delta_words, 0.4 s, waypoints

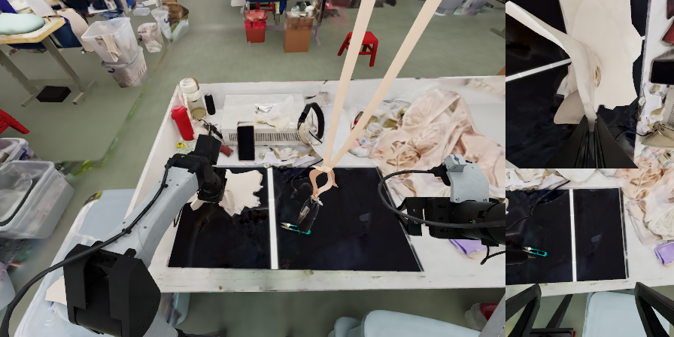R 340 396 175, 4 87 50, 100 -2 -5, 98. L -126 572 347, 9 94 34, 20 -35 92, 9. Camera 716, -2 80 60, 100 3 0

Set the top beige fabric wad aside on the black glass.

L left 7 up 16 near 73 tipaway 1 ccw 1 close 9
